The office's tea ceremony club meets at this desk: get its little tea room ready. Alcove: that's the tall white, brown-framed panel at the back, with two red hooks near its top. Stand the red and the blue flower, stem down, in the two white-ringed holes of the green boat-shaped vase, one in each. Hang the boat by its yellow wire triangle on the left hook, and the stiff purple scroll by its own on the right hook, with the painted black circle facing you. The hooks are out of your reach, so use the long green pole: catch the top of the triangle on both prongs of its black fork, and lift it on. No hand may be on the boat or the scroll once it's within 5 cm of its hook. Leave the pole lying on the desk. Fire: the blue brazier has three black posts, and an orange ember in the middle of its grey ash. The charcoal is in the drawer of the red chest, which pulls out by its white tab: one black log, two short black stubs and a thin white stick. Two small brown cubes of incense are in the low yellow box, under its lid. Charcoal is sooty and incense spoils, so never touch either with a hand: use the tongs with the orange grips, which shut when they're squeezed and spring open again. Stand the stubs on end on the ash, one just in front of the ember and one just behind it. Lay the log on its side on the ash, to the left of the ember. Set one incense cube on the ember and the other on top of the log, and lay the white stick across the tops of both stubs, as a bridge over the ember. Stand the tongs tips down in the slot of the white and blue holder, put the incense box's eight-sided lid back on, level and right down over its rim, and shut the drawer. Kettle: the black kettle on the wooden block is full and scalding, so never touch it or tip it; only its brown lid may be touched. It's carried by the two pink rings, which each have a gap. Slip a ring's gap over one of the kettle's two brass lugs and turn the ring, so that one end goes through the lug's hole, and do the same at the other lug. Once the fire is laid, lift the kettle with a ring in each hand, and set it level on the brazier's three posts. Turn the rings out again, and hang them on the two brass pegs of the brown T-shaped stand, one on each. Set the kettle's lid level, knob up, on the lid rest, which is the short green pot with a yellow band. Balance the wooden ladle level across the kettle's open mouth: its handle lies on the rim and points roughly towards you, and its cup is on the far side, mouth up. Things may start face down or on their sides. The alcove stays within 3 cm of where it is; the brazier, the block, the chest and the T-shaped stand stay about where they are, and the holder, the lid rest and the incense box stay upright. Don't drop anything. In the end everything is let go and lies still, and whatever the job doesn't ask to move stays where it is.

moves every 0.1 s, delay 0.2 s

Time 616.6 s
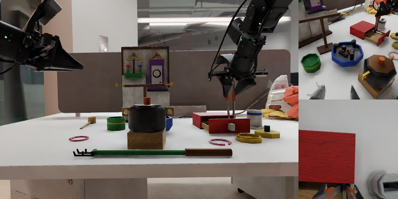C502 R565501400498574567600499504029 L461483353569526568570501429028

hold
hold
hold
hold
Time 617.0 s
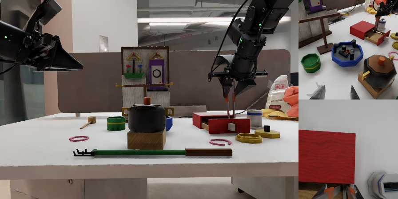C502 R565502400498574568600499504029 L461483353569526568570501429028

R500500500500501500490
hold
R501500500500500500489
R500500500500500500490
R499500500500500500490
hold
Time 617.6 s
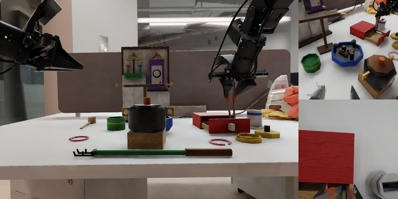C502 R565502400499574568600498503028 L461483353569526568570501429028

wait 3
R499498499
R498496497
R497494493
R495492489
R494487488
R494483489
R495479492
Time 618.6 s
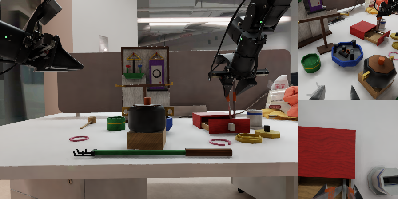C502 R564501397499574567600498503028 L461483353569526568570501429028

R495476494
R497483496
R498490498
R499496499
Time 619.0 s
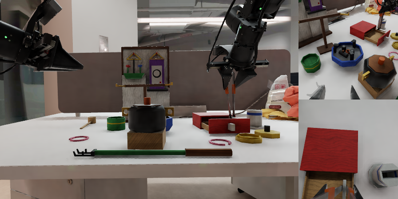C502 R562494395499574567600498503028 L461483353569526568570501429028

R499496499
R499496500
R500496500
R500496500
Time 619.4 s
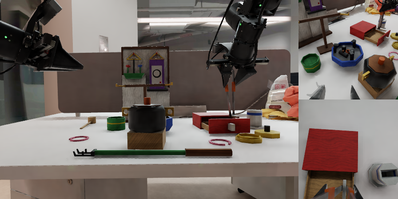C502 R562494394499574567600498503027 L461483353569526568570501429028

R500497500
R500497500
hold
hold
hold
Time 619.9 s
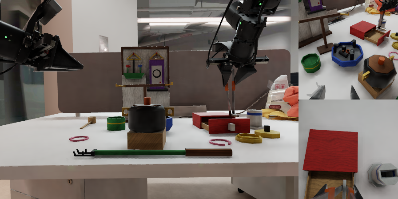C502 R562493394499574567600498503027 L461483353569526568570501429028

hold
R487489500500498500490
R474479500500497500490
R464480499500496501490
R463489498498496501490
R470496498497497500490
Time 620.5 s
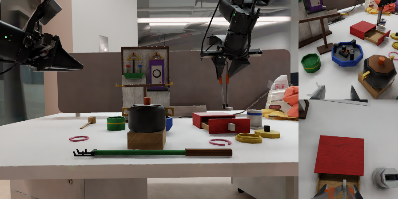C502 R555486395497572569600498506027 L461483353569526568570501429028

R469499498498497499490
R467499498498496499490
R467500499498496500490
R467501499498497500490
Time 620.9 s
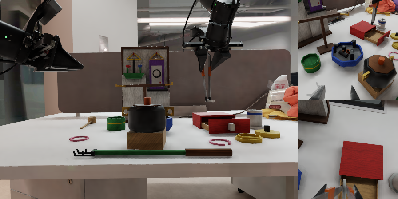C502 R542481395493573568599499511027 L461483353569526568570501429028

R467503499498497499490
R468504499498497499490
R467505499499496499490
R466506500499496499490
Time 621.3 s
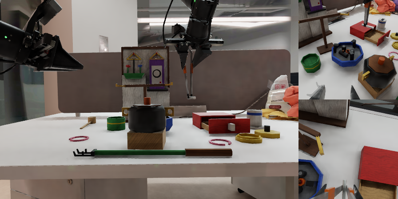C502 R528479395489573568599499517027 L461483353569526568570501429028

R467507500499497500490
R468509499498497500490
R472510500498497499490
R476511500498497499490
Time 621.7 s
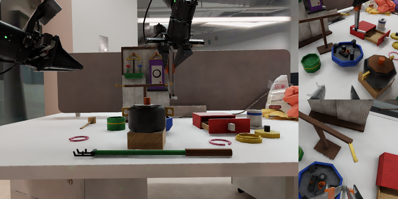C502 R514479395485573567597499522027 L461483353569526568570501429028

R480511499
R489508500
R493511500
R495513501500500499490
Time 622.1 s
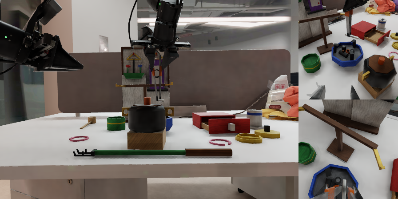C502 R505481395483573566597499526027 L461483353569526568570501429028

R494514501
R493511501500499500490
R494509502
R494511502
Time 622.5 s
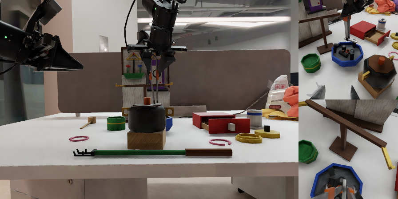C502 R503484394483574565597499526027 L461483353569526568570501429028

R494513501499499499490
R495511501
R497508501
R499505502
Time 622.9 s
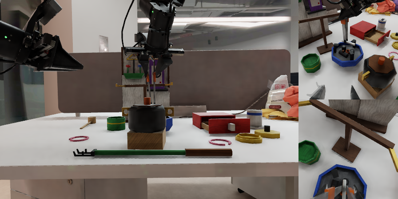C502 R501486394483574565596499527027 L461483353569526568570501429028

R499504502
R499504502
R500505502
R500503501
hold
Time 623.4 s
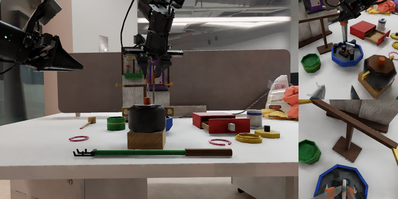C502 R500487395483574565596499527027 L461483353569526568570501429028

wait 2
R500503500500503500490
R501503500500506500490
R501504500500508500490
R501503500499508501490
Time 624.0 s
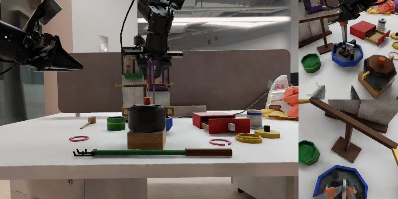C502 R501487395484574566597498525027 L461483353569526568570501429028

R502503500499508501490
R503503500499507500490
R502503499499505500490
R502503498
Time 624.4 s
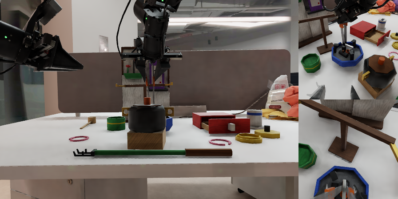C502 R501489396490574567599498516027 L461483353569526568570501429028

R501503499
R501503499
R501501500
R501501500
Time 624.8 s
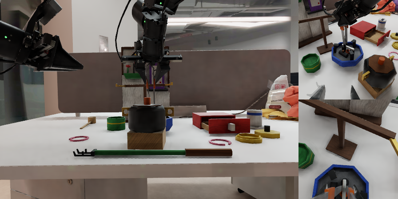C502 R501491395492574566599498514027 L461483353569526568570501429028

hold
hold
hold
R501500498
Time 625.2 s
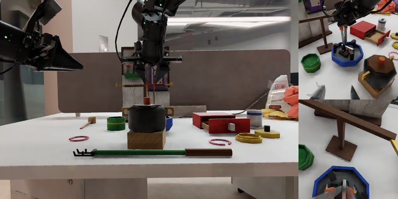C502 R501491396492574567599498513027 L461483353569526568570501429028

R501501498
hold
hold
hold
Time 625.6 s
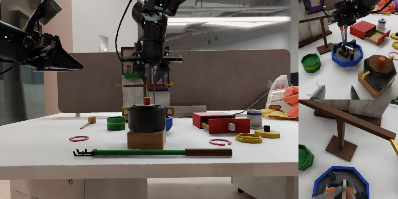C502 R501491396492574567599498513027 L461483353569526568570501429028

R500501499500499500509
hold
hold
hold
hold
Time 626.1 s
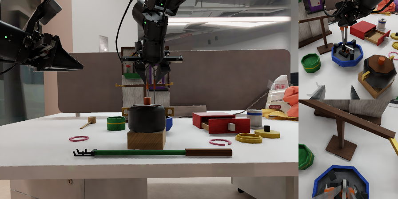C502 R501491395492574567599499513028 L461483353569526568570501429028

hold
hold
hold
hold
hold
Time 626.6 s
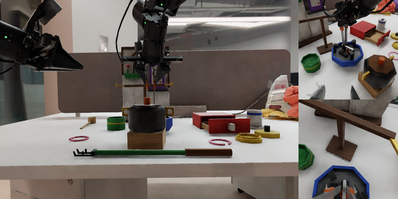C502 R501491395492573567599499513028 L461483353569526568570501429028

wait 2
R500499500
R501499500
R501497499
R501495499
R501492499
R502488499
R503483500
R504481500
R503484501
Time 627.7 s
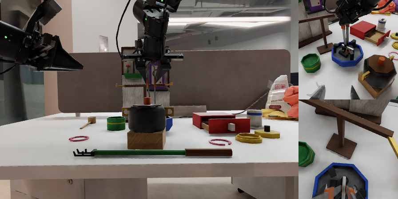C502 R502489394492575566599499514028 L461483353569526568570501429028

R502488502
R501491502
R500490502
R500491503
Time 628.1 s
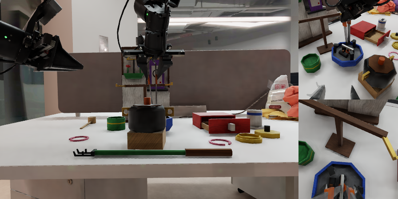C502 R502487394492575565599498514028 L461483353569526568570501429028

R500491503
R500492502
R500493502
R500496502
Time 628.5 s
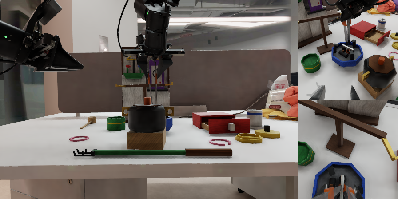C502 R502486394492575566599499514028 L461483353569526568570501429028

hold
hold
hold
R511494498500500500490
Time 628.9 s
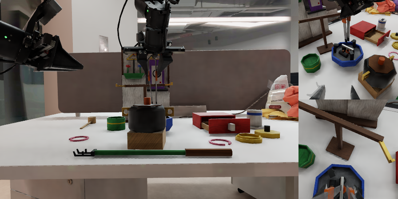C502 R503485394492574567599499514028 L461483353569526568570501429028

R523488496
R533489500500500500490
R537495505500500501491
R536503506499499500491
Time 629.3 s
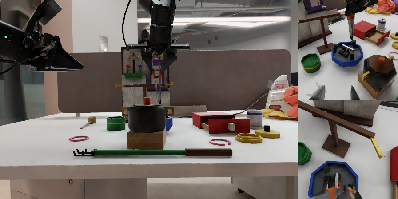C502 R508482393492574567599498513026 L461483353569526568570501429028

R535504505499499500491
R535502505
R534501505
R534501505
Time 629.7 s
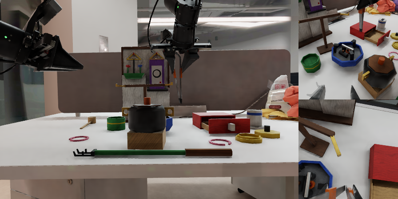C502 R523483395494574566599498512026 L461483353569526568570501429028

R535502505
R534502505
R534502505
R534502505
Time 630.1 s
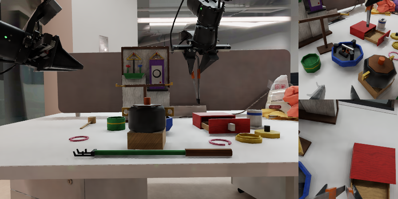C502 R538483397494574567599498512026 L461483353569526568570501429028

R534502504
R534502504501497501490
R534502504
R534502505
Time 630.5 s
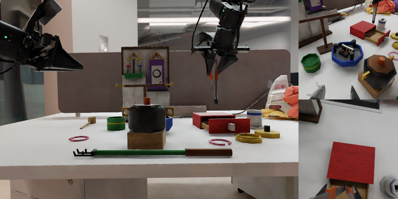C502 R552484399493574567599498512026 L461483353569526568570501429028

R534502505
R534502505
R531503505
R518506502
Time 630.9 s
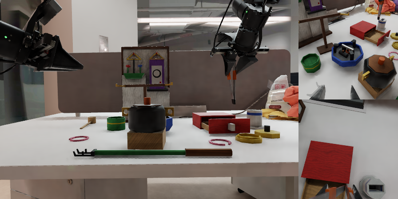C502 R567484401493573568599498512026 L461483353569526568570501429028

R514507501498498500490
R512506501498498501490
R514506501
R514506501
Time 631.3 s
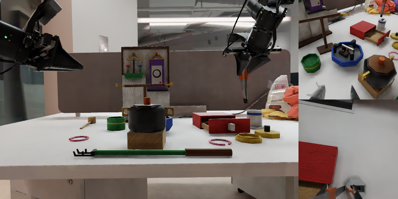C502 R576484402493573568599497513026 L461483353569526568570501429028

R508506501
R505505500
R504505500
R505505500
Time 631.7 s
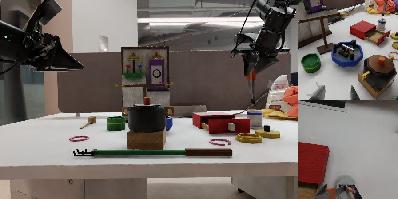C502 R582484403494573568599497512026 L461483353569526568570501429028

R507505500
R505505500
R501505499
R498505499
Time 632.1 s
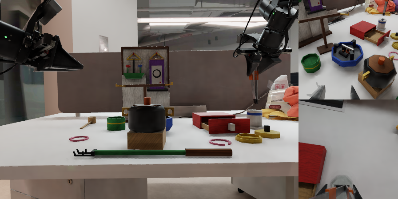C502 R585484403494573568599497512026 L461483353569526568570501429028

R497505499
R498505499
R498505499
R498505499
R499504499
R499502499
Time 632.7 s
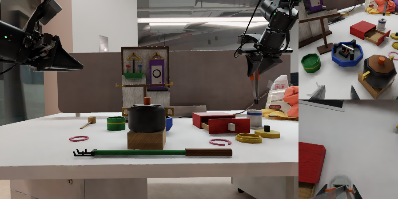C502 R585485403493573567599498513026 L461483353569526568570501429028

hold
hold
R500503499
R500504499
R500503500
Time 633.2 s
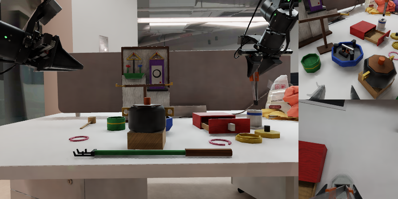C502 R585486403492574567599499514026 L461483353569526568570501429028

R501502501
R501505501
R500507501
R500511501
